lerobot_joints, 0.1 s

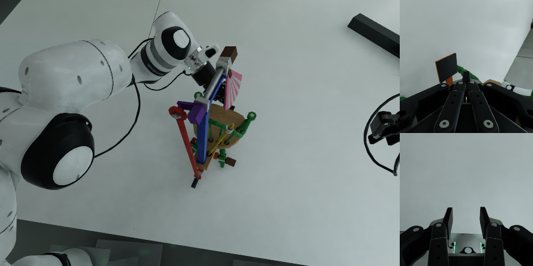R joints 29 -31 -21 -129 -12 101 11, 408 -383 310, -1 0 -100, 5 -100 0, 39. L joints -26 41 -1 -77 -51 105 25, 589 -34 115, -35 -68 -65, -30 -57 76, 1. Camera 140 8 756, 45 5 -89, 14 -99 1
{"right_j1.pos": 28.8, "right_j2.pos": -31.3, "right_j3.pos": -21.2, "right_j4.pos": -129.4, "right_j5.pos": -11.5, "right_j6.pos": 101.1, "right_j7.pos": 11.1, "right_grip.pos": 44, "left_j1.pos": -25.5, "left_j2.pos": 41.3, "left_j3.pos": -0.7, "left_j4.pos": -76.5, "left_j5.pos": -50.6, "left_j6.pos": 105.0, "left_j7.pos": 25.0, "left_grip.pos": 1}

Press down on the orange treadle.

{"right_j1.pos": 28.8, "right_j2.pos": -31.3, "right_j3.pos": -21.2, "right_j4.pos": -129.4, "right_j5.pos": -11.5, "right_j6.pos": 101.1, "right_j7.pos": 11.1, "right_grip.pos": 45, "left_j1.pos": -25.4, "left_j2.pos": 45.8, "left_j3.pos": -0.9, "left_j4.pos": -72.4, "left_j5.pos": -50.5, "left_j6.pos": 105.5, "left_j7.pos": 25.7, "left_grip.pos": 0}
